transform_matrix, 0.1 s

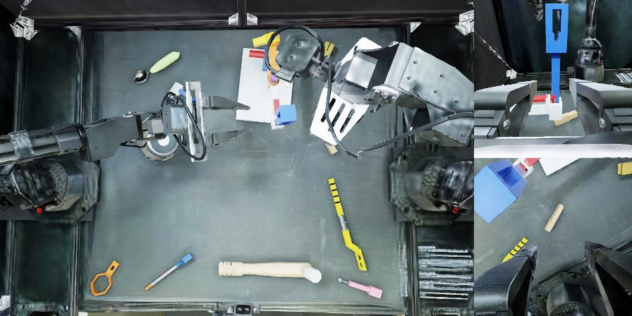R 134 -148 310, 10 7 -99, 86 -50 5, 39. L 125 -7 235, 6 -100 1, -100 -6 -8, 34. Camera 1 -7 855, 8 2 -100, 0 -100 -2
right matrix: 0.497 0.862 0.096 0.134 0.861 -0.504 0.068 -0.148 0.107 0.049 -0.993 0.310; gripper: 0.039
left matrix: -0.078 -0.995 0.055 0.125 0.005 -0.056 -0.998 -0.007 0.997 -0.077 0.010 0.235; gripper: 0.034

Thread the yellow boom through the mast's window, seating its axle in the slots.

right matrix: 0.373 0.922 0.108 0.103 0.924 -0.379 0.048 -0.139 0.085 0.082 -0.993 0.319; gripper: 0.040
left matrix: -0.079 -0.993 0.090 0.121 0.001 -0.090 -0.996 -0.023 0.997 -0.078 0.008 0.235
